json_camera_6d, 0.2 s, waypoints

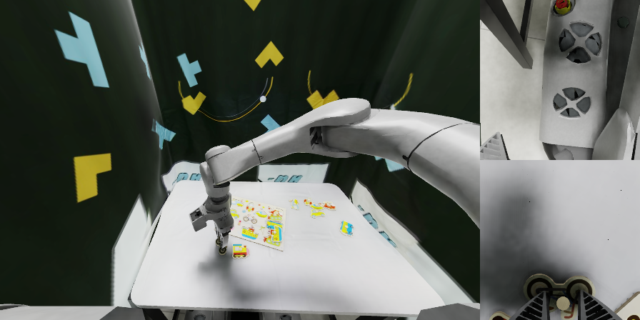R -72 322 585, -1 87 50, -51 -44 74, 27. L -199 645 378, 0 72 70, 99 -9 9, 119. Base. Camera 598, 1 -86 -51
{"right": {"position": [-0.072, 0.322, 0.585], "rotation": [-0.861, 0.247, -0.444, -0.508, -0.436, 0.743], "gripper": 0.027}, "left": {"position": [-0.199, 0.645, 0.378], "rotation": [-0.129, -0.693, 0.709, 0.992, -0.092, 0.091], "gripper": 0.119}, "base": [0.000, 0.000, 0.000]}

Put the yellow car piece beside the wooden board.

{"right": {"position": [-0.072, 0.322, 0.585], "rotation": [-0.860, 0.248, -0.446, -0.511, -0.437, 0.741], "gripper": 0.030}, "left": {"position": [-0.199, 0.645, 0.378], "rotation": [-0.129, -0.693, 0.710, 0.992, -0.092, 0.090], "gripper": 0.119}, "base": [0.000, 0.000, 0.000]}
